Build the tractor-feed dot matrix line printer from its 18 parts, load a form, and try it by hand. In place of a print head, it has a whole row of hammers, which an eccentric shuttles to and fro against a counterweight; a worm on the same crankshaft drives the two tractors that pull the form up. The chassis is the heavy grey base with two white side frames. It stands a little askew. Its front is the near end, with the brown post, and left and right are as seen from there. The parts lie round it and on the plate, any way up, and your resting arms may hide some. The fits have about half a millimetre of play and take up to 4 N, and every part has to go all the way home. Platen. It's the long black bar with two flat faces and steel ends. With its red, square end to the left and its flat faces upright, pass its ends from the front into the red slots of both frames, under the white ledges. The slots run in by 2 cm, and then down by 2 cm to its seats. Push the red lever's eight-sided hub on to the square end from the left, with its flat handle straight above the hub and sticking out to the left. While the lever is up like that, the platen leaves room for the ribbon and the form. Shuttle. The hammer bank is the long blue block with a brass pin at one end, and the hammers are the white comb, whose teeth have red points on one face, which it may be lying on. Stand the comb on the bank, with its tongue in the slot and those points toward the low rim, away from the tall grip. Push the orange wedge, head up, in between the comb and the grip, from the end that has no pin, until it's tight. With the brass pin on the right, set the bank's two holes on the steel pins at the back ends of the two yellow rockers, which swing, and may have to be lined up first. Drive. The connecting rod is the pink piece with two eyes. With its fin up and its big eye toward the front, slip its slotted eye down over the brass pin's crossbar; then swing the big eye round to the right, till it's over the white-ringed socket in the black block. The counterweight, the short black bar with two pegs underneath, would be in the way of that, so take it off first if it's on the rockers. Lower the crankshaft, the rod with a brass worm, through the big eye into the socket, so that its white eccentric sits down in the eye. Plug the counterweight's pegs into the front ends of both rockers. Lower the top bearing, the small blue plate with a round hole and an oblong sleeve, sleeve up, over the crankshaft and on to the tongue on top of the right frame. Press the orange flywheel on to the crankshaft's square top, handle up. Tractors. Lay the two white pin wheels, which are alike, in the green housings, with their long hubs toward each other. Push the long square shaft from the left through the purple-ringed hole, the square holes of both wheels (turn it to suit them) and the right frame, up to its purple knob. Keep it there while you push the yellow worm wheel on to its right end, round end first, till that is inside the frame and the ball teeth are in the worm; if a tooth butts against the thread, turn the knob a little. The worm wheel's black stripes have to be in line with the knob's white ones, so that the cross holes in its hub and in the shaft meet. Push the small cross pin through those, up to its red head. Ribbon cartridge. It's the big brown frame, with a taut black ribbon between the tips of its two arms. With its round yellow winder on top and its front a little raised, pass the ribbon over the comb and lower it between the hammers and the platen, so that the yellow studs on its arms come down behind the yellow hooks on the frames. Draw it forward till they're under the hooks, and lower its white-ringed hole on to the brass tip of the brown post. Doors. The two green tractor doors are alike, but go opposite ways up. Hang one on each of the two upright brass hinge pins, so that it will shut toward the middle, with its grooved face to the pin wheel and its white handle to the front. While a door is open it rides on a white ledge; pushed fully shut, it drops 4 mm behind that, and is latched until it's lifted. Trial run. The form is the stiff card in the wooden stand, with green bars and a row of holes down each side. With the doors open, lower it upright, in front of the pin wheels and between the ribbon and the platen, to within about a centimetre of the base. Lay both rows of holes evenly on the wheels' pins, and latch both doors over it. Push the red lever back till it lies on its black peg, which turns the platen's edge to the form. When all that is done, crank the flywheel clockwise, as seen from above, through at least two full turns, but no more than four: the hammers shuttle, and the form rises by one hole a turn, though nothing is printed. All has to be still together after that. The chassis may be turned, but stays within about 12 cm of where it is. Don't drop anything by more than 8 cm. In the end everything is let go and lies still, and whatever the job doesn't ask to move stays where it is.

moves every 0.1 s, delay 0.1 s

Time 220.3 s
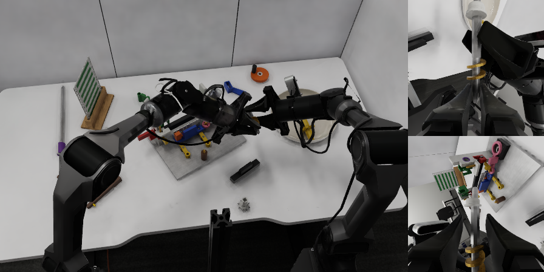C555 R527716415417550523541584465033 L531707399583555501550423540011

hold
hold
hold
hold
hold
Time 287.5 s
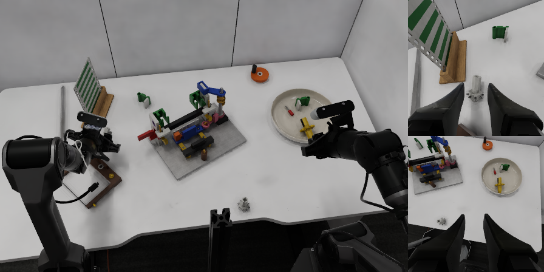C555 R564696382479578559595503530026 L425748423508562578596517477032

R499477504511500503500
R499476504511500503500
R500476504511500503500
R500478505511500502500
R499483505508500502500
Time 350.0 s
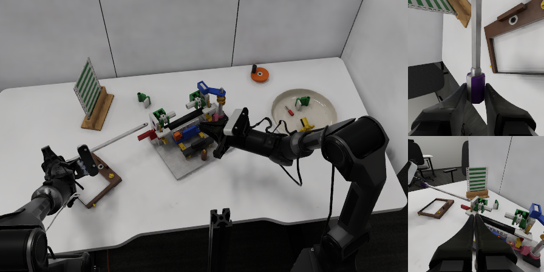C555 R496717407411518543544501590000 L404735384461569560536572441024

L503508497
L502505498
L501502499
hold
hold
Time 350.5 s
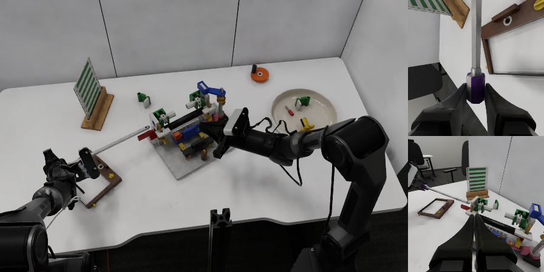C555 R496717407411518543544501590000 L404737384462570560537571440024

L501501499
hold
hold
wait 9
L502499502501500499490
L505498503
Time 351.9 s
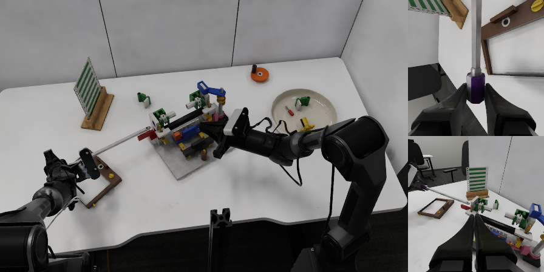C555 R496717407411518543544501590000 L405737383462571560537571440024

L506498504501499499490
L504498503
L500498502
L498498502
L498498502
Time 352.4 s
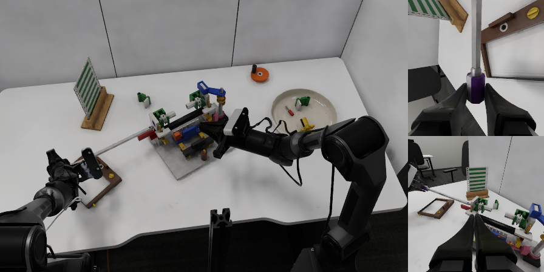C555 R496717407411518543544501590000 L406737384464571561538571440024

L498498502
L498498502
hold
hold
hold
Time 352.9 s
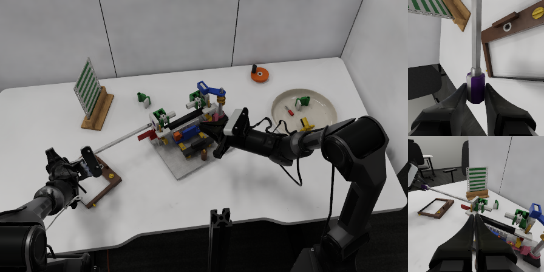C555 R496717407411518543544501590000 L406737384463570561539571441024

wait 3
L502501500
L503501501
hold
hold
L501499501
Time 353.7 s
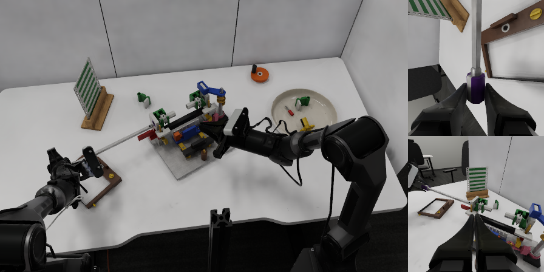C555 R496717407411518543544501590000 L407737385463570560538571440024

L502499502502500500490
L502499502
L502500502
L502501501
L502501501
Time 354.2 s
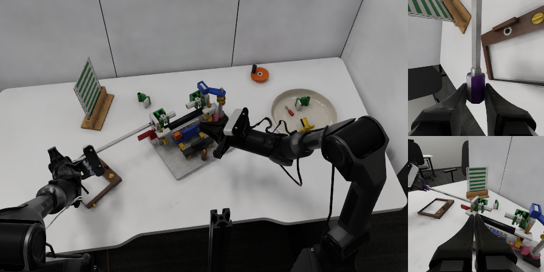C555 R496717407411518543544501590000 L407737385463570561539572442024

L503500501
L503500502
L502500502
hold
hold
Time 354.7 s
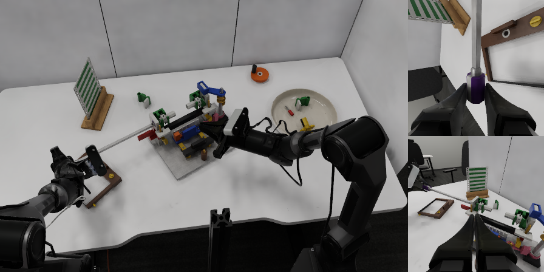C555 R496717407411518543544501590000 L408737386463570561538572442024

hold
hold
L502499502501500501490
L505499503
L506499504
L506499505502500501490
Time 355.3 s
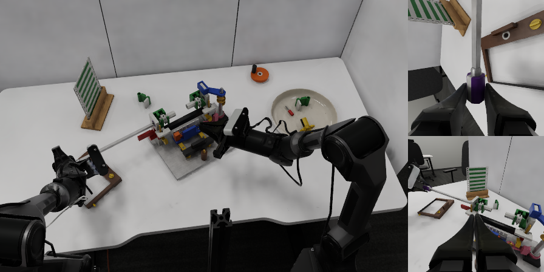C555 R496717407411518543544501590000 L409737386462569562538572442024

L505500504
L504500503
L503500502500500500490
L503499502
L503499502
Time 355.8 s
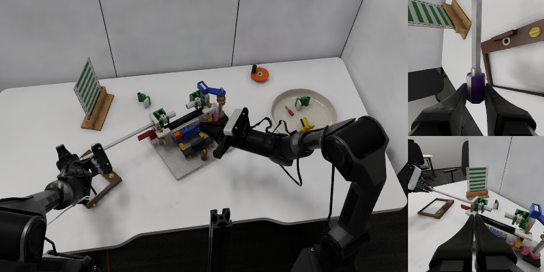C555 R496717407411518543544501590000 L411737388462568563538573443024

L504500502
L503500502
hold
hold
hold
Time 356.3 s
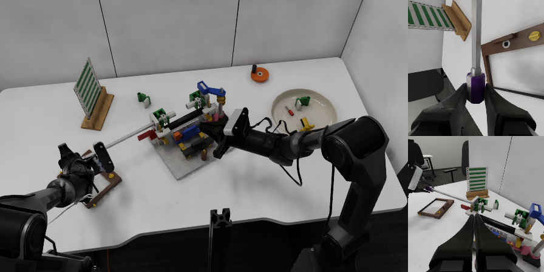C555 R496717407411518543544501590000 L412737389462568562537573443024

hold
L501500501498500499490
L502500502497500498490
L504501502496500497490
L505502502495500496490
L506502503495500495490
L507502503495501495490
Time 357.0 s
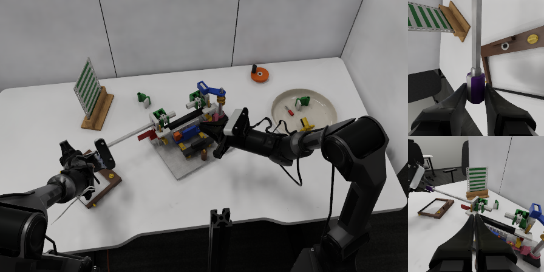C555 R496717407411518543544501590000 L414736390463571559539570440024

L507502503495500495490
L507501503495500495490
L507501503495500495490
L506501504495501495490
L506501504495501495490
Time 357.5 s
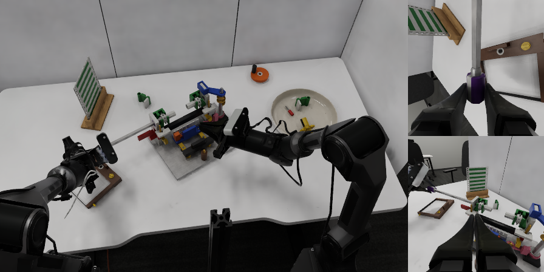C555 R496717407411518543544501590000 L416737391467577554542563435024

L506501504495501496490
L506501504495500496490
L506501503494500496490
L506501503494500495490
L506501504494500495490
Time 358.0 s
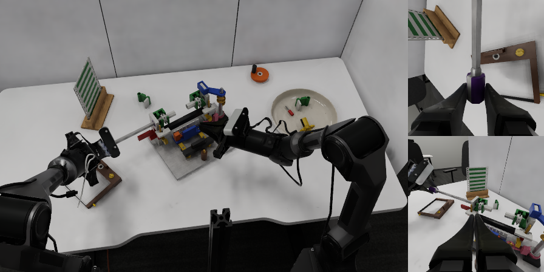C555 R496717407411518543544501590000 L418737392471583547545555430024

L506501504494500495490
L507500505493500495490
L507500505493500495490
L508501505492500494490
L508501505492500494490
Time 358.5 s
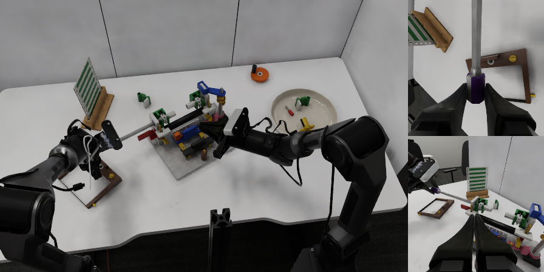C555 R496717407411518543544501590000 L421737394476589540548546426024

L509501505491500494490
L509500505491500493490
L508500505491500493490
L508501505491500493490
L508501505491501494490
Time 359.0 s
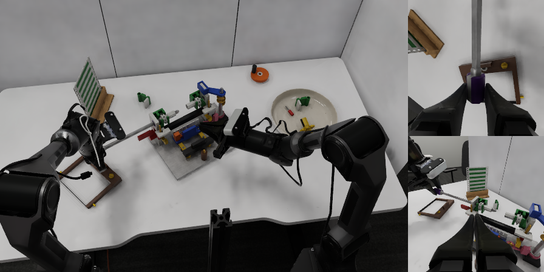C555 R496717407411518543544501590000 L425737396485595526552530420024

L508500505492501494490
L508500505492501494490
L508500504494500495490
L508500504496500497490
L506500503
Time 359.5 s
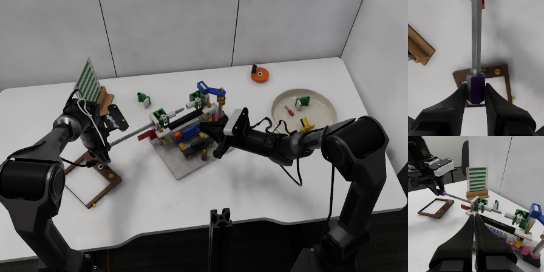C555 R496717407411518543544501590000 L429737398492598516554518418024

L504500504
L505500504
L505501504
L506501504
L504500503
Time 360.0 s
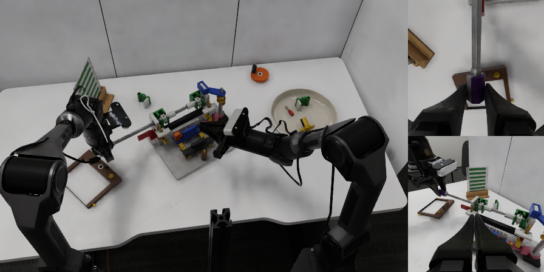C555 R496717407411518543544501590000 L431737400493599514554516417024

L502500502
hold
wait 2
L508500505
L515500509
L521499513
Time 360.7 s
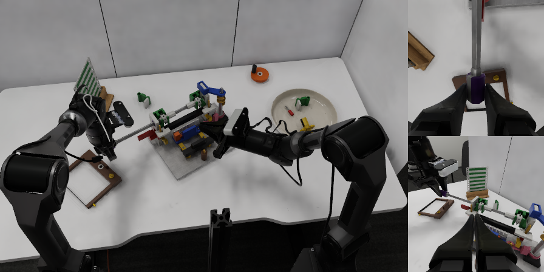C555 R496717407411518543544501590000 L433737401493599514555515418024

L522499515
L522499515
L522499515
L522499515500501500490
L522499515
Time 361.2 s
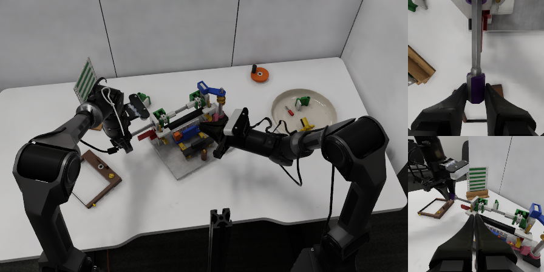C555 R496717407411518543544501590000 L443737407494599514555515418024

L523498515
L522498515
L514499510
L513499509
L513499508
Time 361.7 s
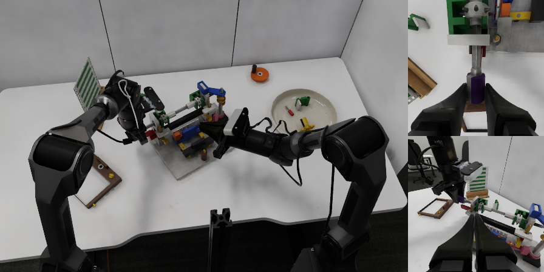C555 R496717407411518543544501590000 L451737413494599513555514418024

L513498509501501500490
L509499506
L507499505
L507499505
L507498505
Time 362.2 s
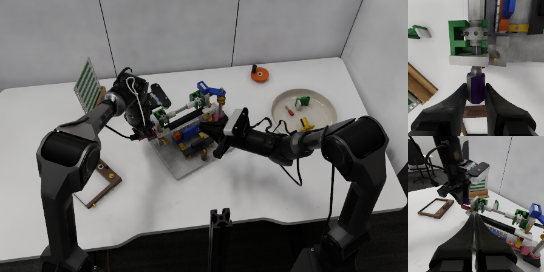C555 R496717407411518543544501590000 L455737416494599514555515418024

L507498505
L507499505
L507498505
L505499504
L503499502
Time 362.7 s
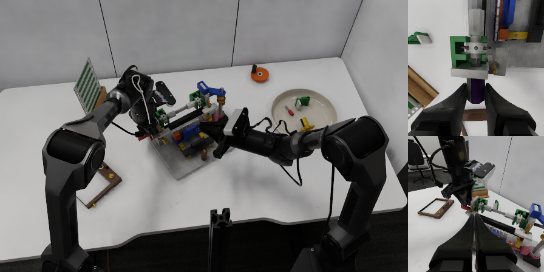C555 R496717407411518543544501590000 L458737418494599514555515417024

hold
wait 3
R505504511500504497500
R510508521500507494500
R515514531498510490500
R520516540498513488500
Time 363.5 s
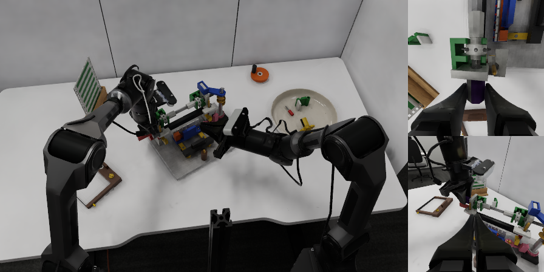C555 R497719409413521544546500589000 L458737418494599514554515417024

R518513535498512490500
R520514534498513489500
R523514535497513488500
R522512532497512490500
R525513533497513490536
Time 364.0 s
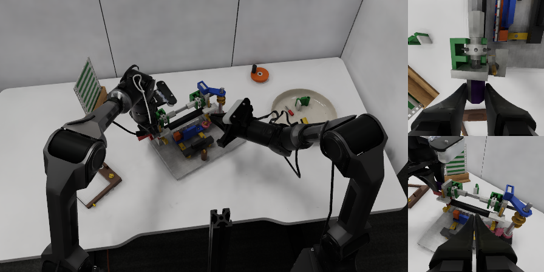C555 R504725421425536556558495581000 L458737418494599514554515417024

R528514533496513489536
R525511529496512490525
R528511528495512489506
R532512529495513489500
R529510525495512490500
